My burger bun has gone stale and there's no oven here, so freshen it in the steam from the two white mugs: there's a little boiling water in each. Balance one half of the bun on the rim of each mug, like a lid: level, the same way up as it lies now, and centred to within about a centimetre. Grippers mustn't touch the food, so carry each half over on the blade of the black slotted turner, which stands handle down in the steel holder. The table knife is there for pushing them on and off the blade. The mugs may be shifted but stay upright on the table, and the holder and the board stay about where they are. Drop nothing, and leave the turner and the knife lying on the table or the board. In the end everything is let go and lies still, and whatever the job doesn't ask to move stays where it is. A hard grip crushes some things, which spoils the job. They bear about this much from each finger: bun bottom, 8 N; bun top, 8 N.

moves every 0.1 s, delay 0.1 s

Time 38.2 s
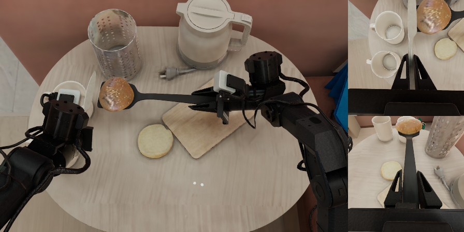C570 R512716339408538509510502599024 L450705321503580560599504490011

R483502509500496502490 L493498500502497500490
R486501507501497502490 L496499501
R487501506501497502490 L497500501
R489500504500497501490 L497500501
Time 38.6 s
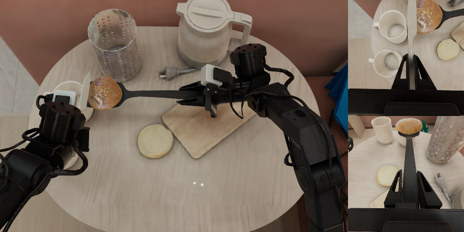C570 R505718343407536504505502600024 L448706320502580560600504492011

R491500504 L498499501
R492499503501498501490 L498499502
R493499503501497502490 L498499502
R493500503 L498499501
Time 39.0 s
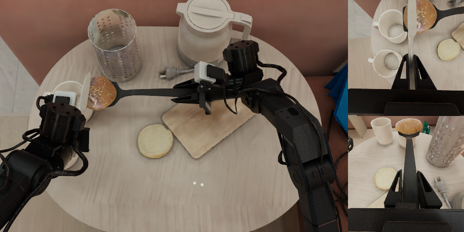C570 R502719344407536502503503600024 L448706320502580561600504492011

R493500503 L498499501
R496499501 L498499502
R498497500 L498498502
R500497500 L498498501
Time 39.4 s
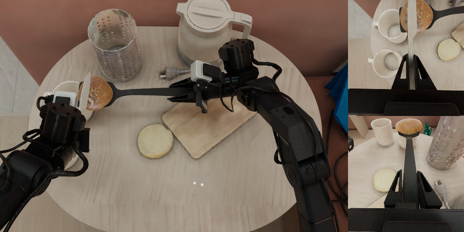C570 R500719345406535500501503600024 L448707320502579561600504492011

R500497500 L498498501
R500497500 L499499501
R500497500
R500497500
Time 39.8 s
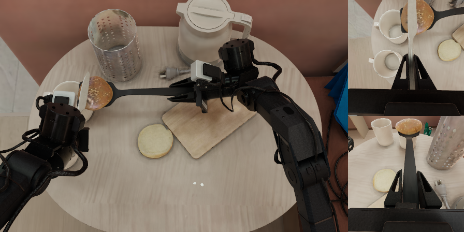C570 R500719345406535500501503600024 L448706321501579561600504493011

R500497500
R500497500
hold
hold
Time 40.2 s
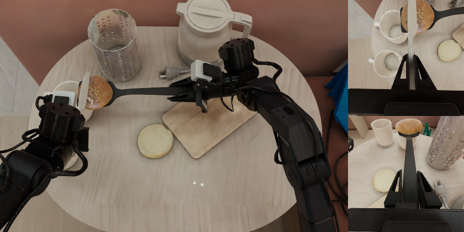C570 R500719345406535500501502600024 L448706321501579561600504493011

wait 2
R489502499 L500502499500498501490
R477505498501500500490 L501505499500497501490
R467508497502499501490 L504508499500497500490
R464510496502499501490 L505510499500497501490
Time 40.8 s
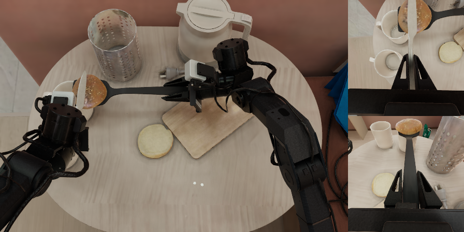C570 R495718345406534501501501600024 L447707321498578562600504497011

R470511498 L505510498499497501490
R475512499 L506511498499497501490
R483511500 L505511499499497501490
R488510501 L505510499499497501490
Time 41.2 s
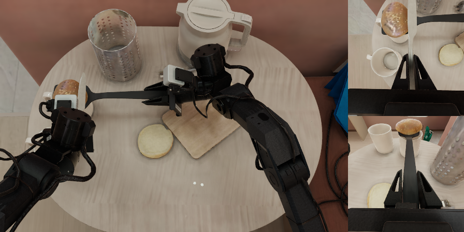C570 R484721344406533500500501600024 L448709320495578563600505503011

R494506502 L503513499
R498503502 L503517499
R500502501 L501519499
R500502501 L501517499
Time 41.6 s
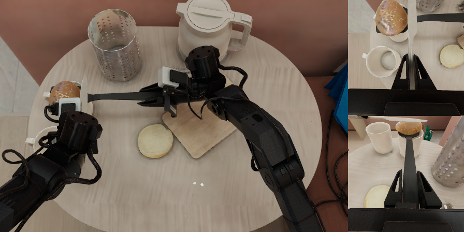C570 R481723344406533500500501600024 L449713320492577563600505506011

R500502501 L501514499
R500502501 L501511499
L500510499
L501510499
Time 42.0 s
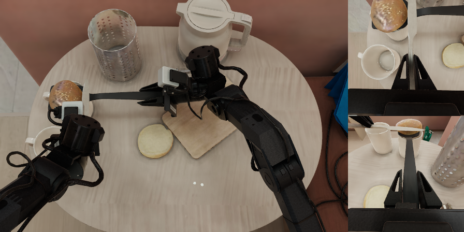C570 R481723344406533500500500600024 L449717320492578563600505506011

L501511499
L501511499
L501508499
L501505500
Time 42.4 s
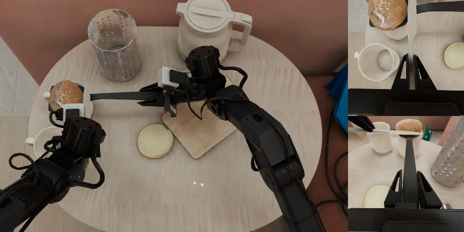C570 R481723344406533500500500600024 L449720320492578563600505506011

L501503500
L501503500
L501503500
L501503499
L501502499
hold
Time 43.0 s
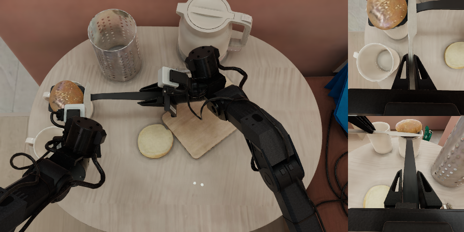C570 R481723344406533500500500600024 L449721320492578562600506506011

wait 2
R500500503
R500499506
R503500505 L500501500
R507501503
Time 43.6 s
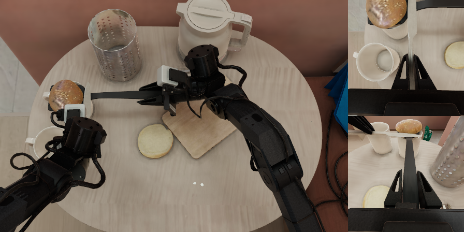C570 R481723345406533500500500600024 L449721320492578562600506505011

R507501501
R509500502
R510500502
R508500502 L500501500
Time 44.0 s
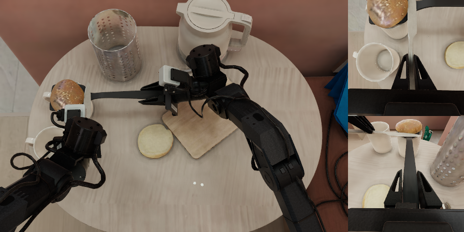C570 R482723345406533500500500600024 L449721320492578562600506505011

R506500502
R504500501
R503500501
R503500501
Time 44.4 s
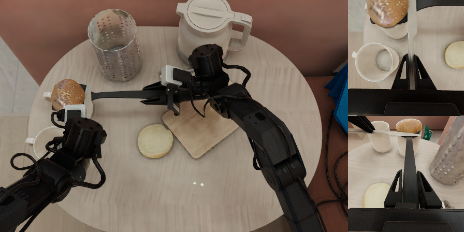C570 R483723345406533500500500600024 L449722320492578562600506505011

R503500501
R503500501
R502500501
hold
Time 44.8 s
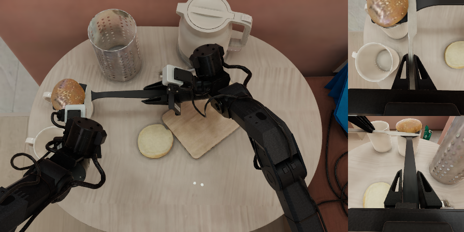C570 R484723345406533500501500600024 L449722320492578562600506505011

hold
hold
R508500500
R516500500
R523501501
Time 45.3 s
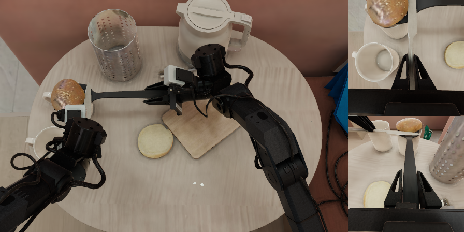C570 R485723345406533500500500600024 L449722320492578562600506505011

R525500502
R525499501
R525499500 L500501500
R525499500
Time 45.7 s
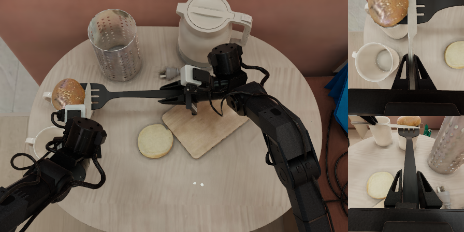C570 R495724346406533500500500600024 L449722320492578562600506505011

R524499500
R515499500
R512499500
R511500499
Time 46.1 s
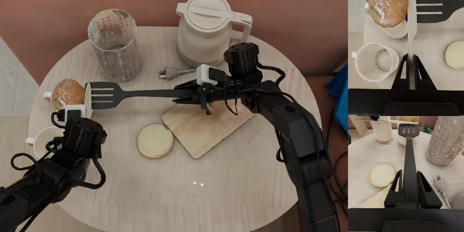C570 R503724346406533501501499600024 L449722320492578562600506505011

R512499499
R508499500
R505499500 L501499500
R505500499 L503499501
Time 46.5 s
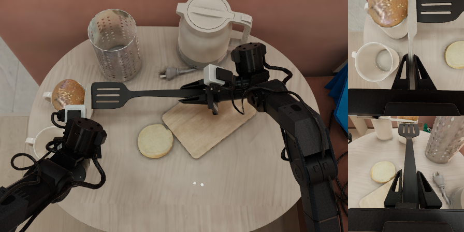C570 R507724346406533501501499600024 L449722320492578562600506505011

R507500499 L504499500
R508499500 L505498500
R507499500 L505497500
R505499500 L504498501
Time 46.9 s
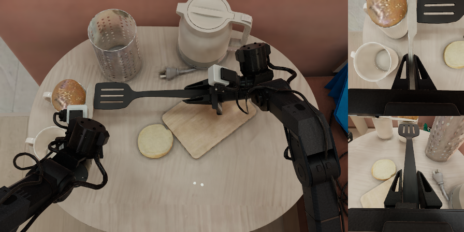C570 R510724346406533501501499600024 L450722320492578562600506505011

R502499499 L502499501
hold
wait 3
R514500497 L509495496500499497490
R529501496501500499490 L518492492501498494490
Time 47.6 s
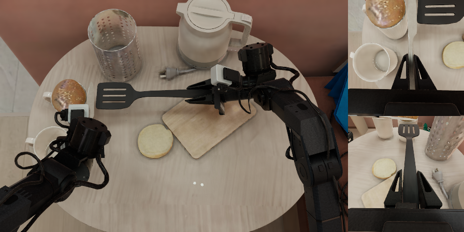C570 R511724346406533501501500600024 L451721320492578562600506505011

R526501499 L515493494501499495490
R526501495500501499490 L511497490501499493490
R528502487500499498490 L511500485501496489490
R528502487499499497490 L511501483501497489490
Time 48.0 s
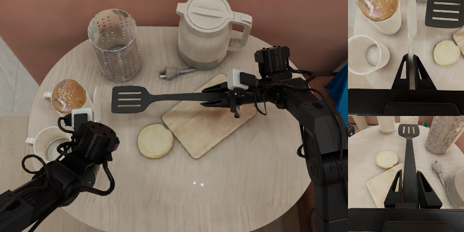C570 R521724343406535501500497600024 L457720316497579562599496510011

R531501488499500497490 L509503481501497489490
R531502485499499497490 L508504479501496488490
R528501486 L507504480501497490490
R529502486498500497490 L507504480501497489490
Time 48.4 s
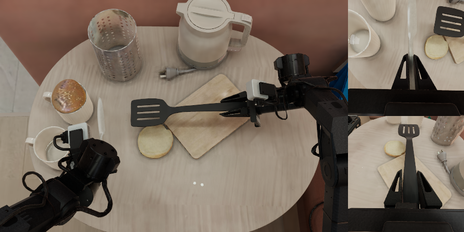C570 R533726337408539499498497600024 L460722309505578563597480517011

R530503483499499496490 L507505479501496487490
R528503486498500496490 L505505481500497490490
R527504488498501497490 L504505484500498492490
R526504488499500497490 L504505488500498493490
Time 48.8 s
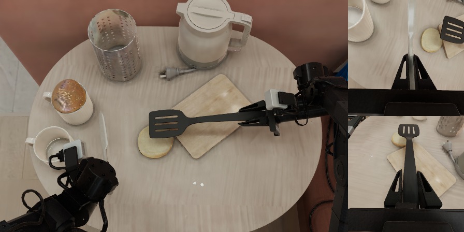C570 R544727331410543497496497600024 L462724302513576563591466522011

R524505489499500497490 L503504490501499494490
R518503492 L502504492500499496490
R514504494498500498490 L501503495
R513504495 L500503498
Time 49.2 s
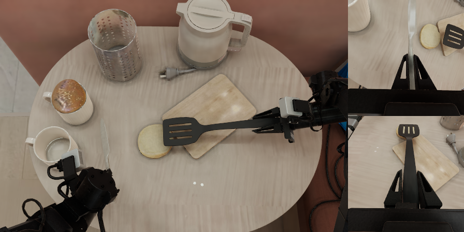C570 R552728327411545497495498600024 L463726299516576563588460525011

R511504496499500498490 L500503499
R510503498 L500503499
R508503498 L500503499500500499490
R508503498 L501502500
